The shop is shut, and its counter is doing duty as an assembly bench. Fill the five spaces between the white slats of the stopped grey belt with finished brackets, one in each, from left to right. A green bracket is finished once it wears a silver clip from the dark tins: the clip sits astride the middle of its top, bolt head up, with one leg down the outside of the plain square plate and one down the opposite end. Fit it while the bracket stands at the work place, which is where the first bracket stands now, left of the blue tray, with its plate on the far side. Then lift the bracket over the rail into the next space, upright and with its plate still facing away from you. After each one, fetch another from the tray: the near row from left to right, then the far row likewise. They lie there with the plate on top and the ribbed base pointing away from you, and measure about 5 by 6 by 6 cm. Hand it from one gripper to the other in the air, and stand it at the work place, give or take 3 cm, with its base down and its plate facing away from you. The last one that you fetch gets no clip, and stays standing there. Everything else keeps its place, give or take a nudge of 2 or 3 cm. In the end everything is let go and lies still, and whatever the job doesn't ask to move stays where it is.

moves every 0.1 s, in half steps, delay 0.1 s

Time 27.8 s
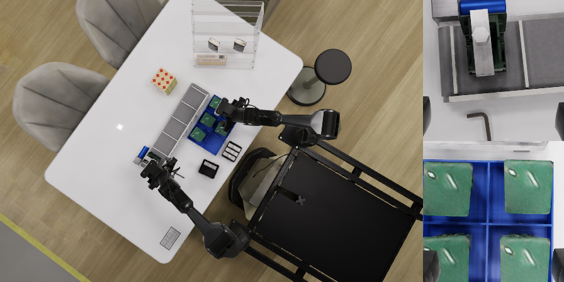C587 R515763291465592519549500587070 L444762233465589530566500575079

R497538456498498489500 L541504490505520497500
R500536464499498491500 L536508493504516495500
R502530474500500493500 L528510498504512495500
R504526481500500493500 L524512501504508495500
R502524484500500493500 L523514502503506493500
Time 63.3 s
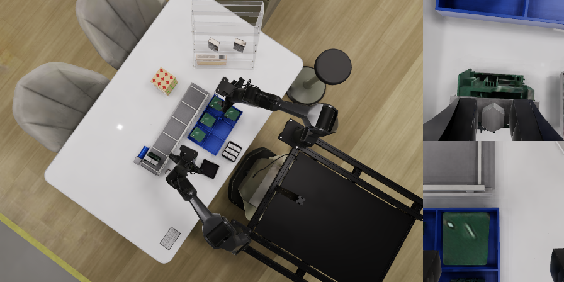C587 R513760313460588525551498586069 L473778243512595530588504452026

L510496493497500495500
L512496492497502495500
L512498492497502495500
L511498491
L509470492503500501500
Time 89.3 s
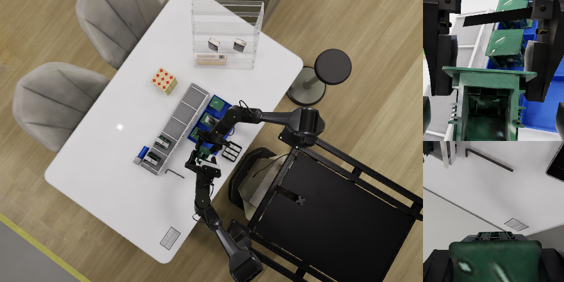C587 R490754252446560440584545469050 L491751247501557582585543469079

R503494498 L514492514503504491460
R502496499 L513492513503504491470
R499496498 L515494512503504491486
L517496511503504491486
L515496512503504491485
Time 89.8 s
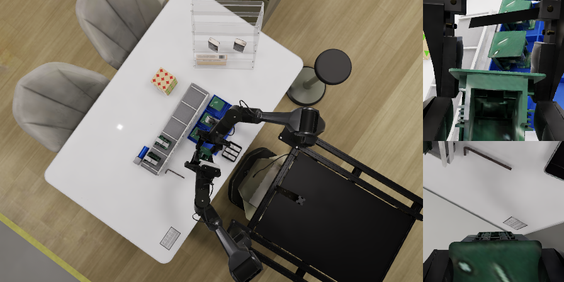C587 R491753252447559440584544469050 L491751248501556583585543470050

R500498500498502501521 L515496512503504491490
R500496500498502501521 L517496511503504491490
R500498500498502501514 L517496511503504491490
R501506502 L517496511503504491490
R500506500 L515496512502504489490
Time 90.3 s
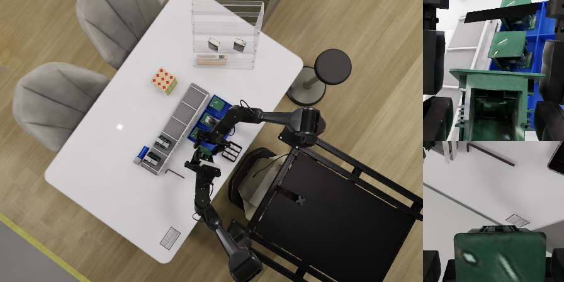C587 R490752251446558439584545469069 L491751248501556583585544470050

R500508500 L515496512502504489490
R500508500 L517496511502504489490
R517490518502500499500 L517494511503504491490
R533474536 L517494511503506491490
R546466551510494501500 L512502507501498487490
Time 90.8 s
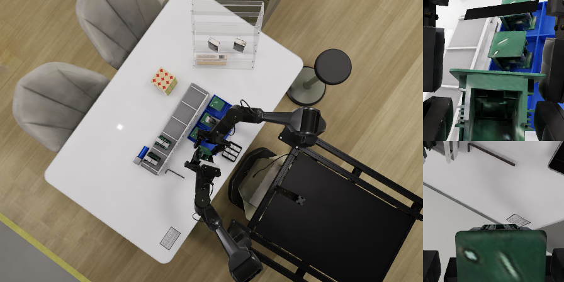C587 R491750252445558439583545468069 L491751248501557583585543470050

R550472565520488501500 L508510504499488484490
R541506569532482498500 L499516503497476481490
R528528568541478497500 L494520502496466479490
R520538563546476496500 L489522502495460477490
R516542564547476498500 L486522500497458478490
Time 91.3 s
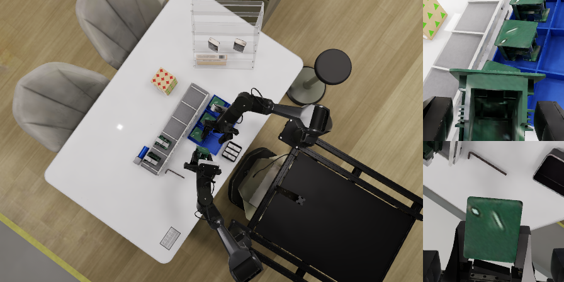C587 R499744263450565444585551484069 L489754248492559580591537482050

R515544567548476497500 L481520500498456479490
R514546568548478497500 L478522503497454481490
R513546571548478497500 L476516507498454482490
R514544572548478497500 L472512509501456483490
R514542575548476497500 L472510509502456484490
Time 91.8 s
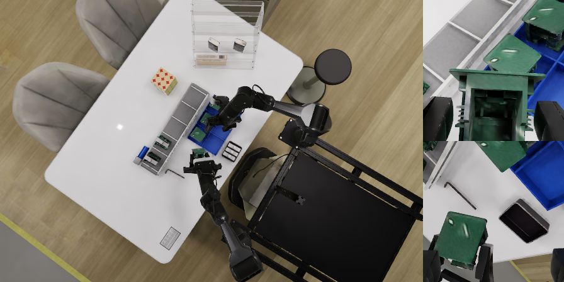C587 R503746273457580457584552514069 L486760247475566571596524511050

R515540577548476497500 L472508509500456486490
R511538579549478499500 L472508509500456488490
R510534580552478502500 L472508509500456488490
R511534582553478501500 L471508507500456488490
R509532583554478502500 L470508505498456489490
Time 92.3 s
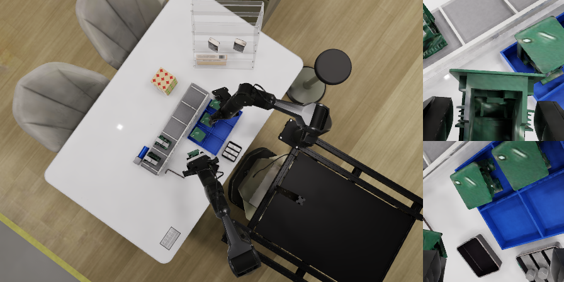C587 R507750284463589474579545541069 L481765245462573557590514542050

R512532583553478501500 L470508505498458489490
R513532585555478500500 L469508504496458491490
R514532587555478500500 L469508501496458491490
R512530588556478501500 L468508499494458492490
R512528588558476500500 L469508497494456492490
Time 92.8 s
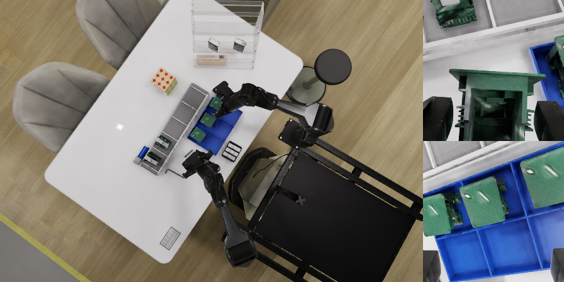C587 R510752295463593495570531565069 L476769245455579541572506569050

R511526589558476500500 L470508494493456490490
R510524587558476500500 L467508490493456490490
R509522583553476501500 L469508489493460493490
R505518569543482500500 L473504489495470496490
R501514557533486500500 L477506491494482502490
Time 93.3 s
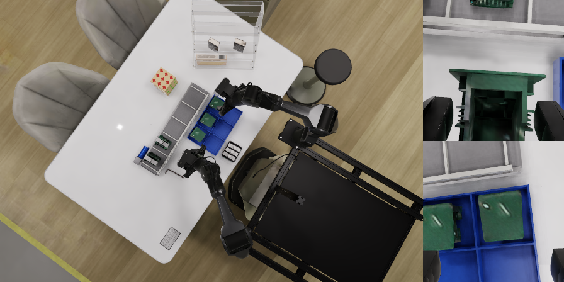C587 R513755306462591514558512580069 L473774245454585525549501587050

R498512547528490498500 L480506492496490505490
R497512543526492500500 L480508492496494508490
R499512542524492501500 L480506492496498508490
R498510540523492499500 L478506493497500509490
R496510538523492499500 L480508492495500511490
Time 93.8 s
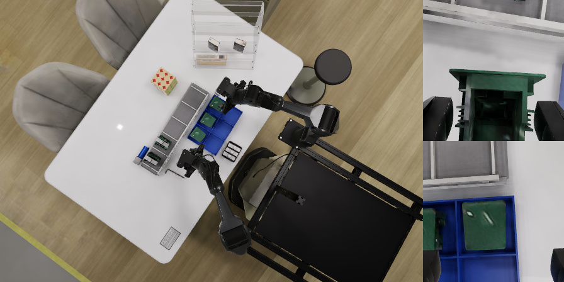C587 R514756309461590519555506584069 L473778245455587522543500590050

R496510538523492499500 L480508492495500511490
R495510537522494500500 L482504490494502509490
R496510534519494500500 L482498490494502509490
R495508532517494501500 L483494489494502509490
R495508532517494501500 L483492489495502511490
